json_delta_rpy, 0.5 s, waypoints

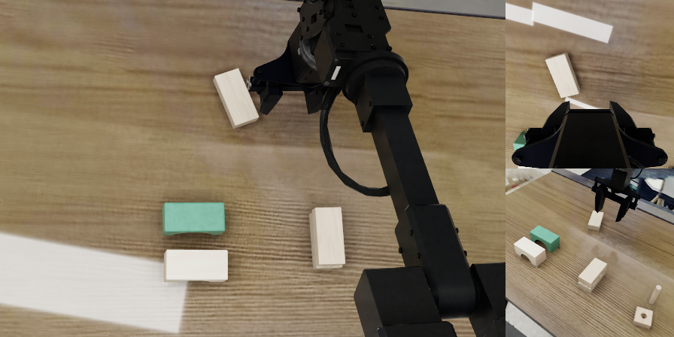R 378 23 67, -11 8 -99, 7 -99 -9, 43. Camera 150 199 725, 23 -20 -95, -4 -98 19

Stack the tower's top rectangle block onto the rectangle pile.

{"arm": {"position": {"x": 14.3, "y": 37.4, "z": -17.6}, "rotation": {"roll": -3.1, "pitch": -5.2, "yaw": 13.6}, "grip": 0.78}}
